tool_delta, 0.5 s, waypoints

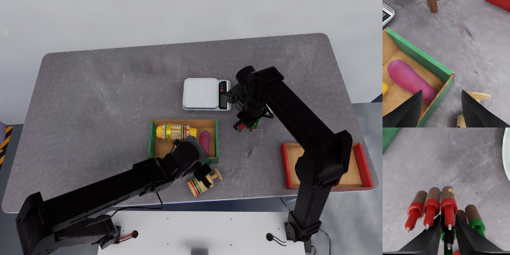R 166 761 355, 3 100 -1, 75 -1 66, 15. L 4 744 223, 54 73 43, 58 5 -82, 39. Camera 878, -5 91 41, 100 5 0

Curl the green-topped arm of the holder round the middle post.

R493521548499503455485 L481524491495453505521
